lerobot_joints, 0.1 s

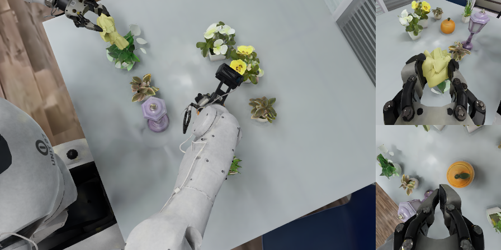R joints 24 -80 -44 -70 54 -3 31, 534 39 207, 22 56 -80, 57 -74 -36, 0. L joints 21 4 22 -90 44 -32 52, 341 397 205, 63 -73 -25, -75 -66 3, 37. Camera 348 -233 1191, 10 22 -97, 91 -41 0
{"right_j1.pos": 24.4, "right_j2.pos": -80.2, "right_j3.pos": -44.0, "right_j4.pos": -69.8, "right_j5.pos": 54.0, "right_j6.pos": -3.1, "right_j7.pos": 30.5, "right_grip.pos": 0, "left_j1.pos": 20.9, "left_j2.pos": 4.1, "left_j3.pos": 22.0, "left_j4.pos": -90.4, "left_j5.pos": 44.0, "left_j6.pos": -32.1, "left_j7.pos": 51.5, "left_grip.pos": 31}

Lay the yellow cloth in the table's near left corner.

{"right_j1.pos": 23.2, "right_j2.pos": -79.3, "right_j3.pos": -43.4, "right_j4.pos": -69.8, "right_j5.pos": 57.1, "right_j6.pos": -0.1, "right_j7.pos": 29.3, "right_grip.pos": 0, "left_j1.pos": 22.4, "left_j2.pos": 7.7, "left_j3.pos": 23.8, "left_j4.pos": -91.4, "left_j5.pos": 42.1, "left_j6.pos": -30.1, "left_j7.pos": 52.4, "left_grip.pos": 0}
